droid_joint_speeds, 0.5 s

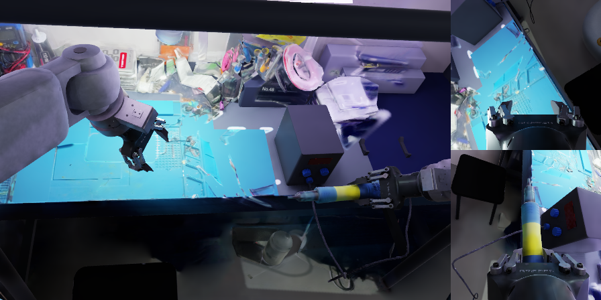R joints 65 35 -143 110 40 8 -10, 443 -253 76, 37 47 -80, 91 0 42, 36. L joints -26 -29 75 -96 -14 0 56, 519 185 129, 18 -40 -90, -81 46 -37, 70. Camera -4 212 864, 58 -19 -80, -12 -98 14

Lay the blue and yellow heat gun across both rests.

[0.14, -0.20, -0.14, -0.19, -0.16, 0.19, -0.20, 1.00, 0.00, 0.00, 0.00, 0.00, 0.00, 0.00, 0.00, 0.31]
